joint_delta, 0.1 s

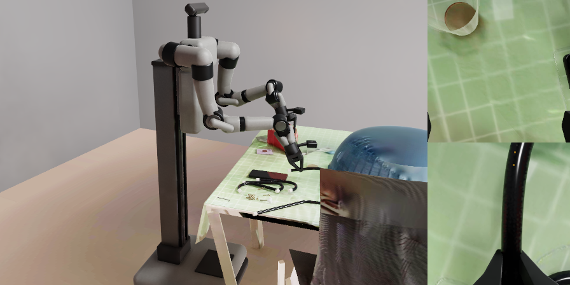R joints 6 -11 -22 -90 -5 66 8, 518 24 61, 41 14 -90, 30 -95 -1, 10. L joints 15 25 -1 -138 39 89 19, 434 179 168, 40 -10 -91, -24 -97 0, 89. Torso joints 702. Base. Camera 743 -1721 813, -32 88 -34, 94 34 0

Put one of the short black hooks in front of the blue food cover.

R500472525544450470491490 B500500500
